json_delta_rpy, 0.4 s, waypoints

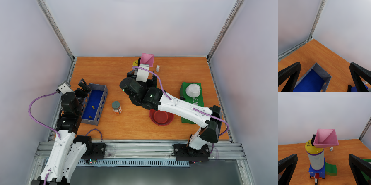R 309 -21 362, 97 -12 -23, -13 -99 0, 92. L 281 340 286, 95 26 -20, 32 -83 46, 92. Camera -160 -12 966, 51 2 -86, 1 -100 -1

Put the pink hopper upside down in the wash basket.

{"right": {"position": {"x": 0.1, "y": -6.0, "z": 8.0}, "rotation": {"roll": -0.4, "pitch": -1.4, "yaw": -1.8}}, "left": {"position": {"x": 0.0, "y": 0.0, "z": 0.1}}}
